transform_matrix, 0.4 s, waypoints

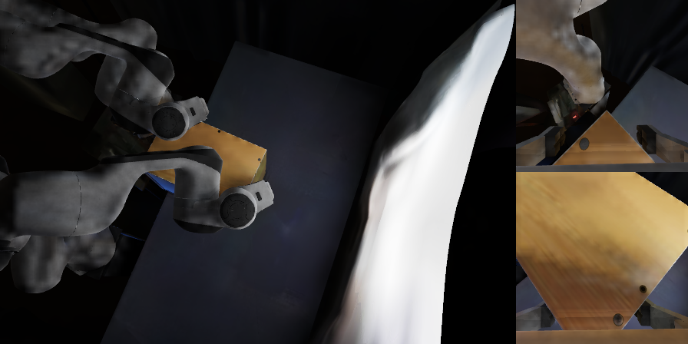R 402 11 248, -16 19 -97, 72 69 2, 78. L 148 174 254, -32 32 -89, 72 69 -1, 78. Camera 532 -144 1301, -9 24 -97, 94 35 0
right matrix: -0.672 0.723 -0.158 0.402 0.698 0.691 0.188 0.011 0.245 0.016 -0.969 0.248; gripper: 0.078
left matrix: -0.618 0.720 -0.316 0.148 0.646 0.694 0.318 0.174 0.448 -0.007 -0.894 0.254; gripper: 0.078

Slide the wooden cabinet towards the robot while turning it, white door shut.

right matrix: -0.683 0.706 -0.189 0.395 0.683 0.708 0.179 0.016 0.260 -0.007 -0.966 0.241
left matrix: -0.633 0.698 -0.334 0.143 0.618 0.716 0.325 0.156 0.466 -0.001 -0.885 0.257
